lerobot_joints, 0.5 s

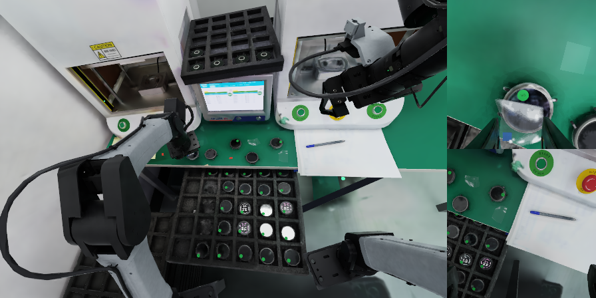R joints -13 78 97 -85 -7 -12, 273 -273 309, 42 2 -91, 2 -100 -1, 98. L joints -15 123 92 -44 -6 -20, 454 123 46, 27 3 -96, 10 -99 0, 32. Camera 59 -1 607, 54 -1 -84, -25 -96 -15
{"right_j1.pos": -12.9, "right_j2.pos": 78.1, "right_j3.pos": 97.4, "right_j4.pos": -85.0, "right_j5.pos": -6.6, "right_j6.pos": -12.3, "right_grip.pos": 100, "left_j1.pos": -15.3, "left_j2.pos": 123.0, "left_j3.pos": 92.3, "left_j4.pos": -44.5, "left_j5.pos": -5.7, "left_j6.pos": -20.5, "left_grip.pos": 33}

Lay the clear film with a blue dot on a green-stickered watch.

{"right_j1.pos": -12.9, "right_j2.pos": 78.1, "right_j3.pos": 97.4, "right_j4.pos": -85.0, "right_j5.pos": -6.6, "right_j6.pos": -12.3, "right_grip.pos": 100, "left_j1.pos": -15.7, "left_j2.pos": 125.1, "left_j3.pos": 91.5, "left_j4.pos": -41.9, "left_j5.pos": -5.7, "left_j6.pos": -20.9, "left_grip.pos": 27}
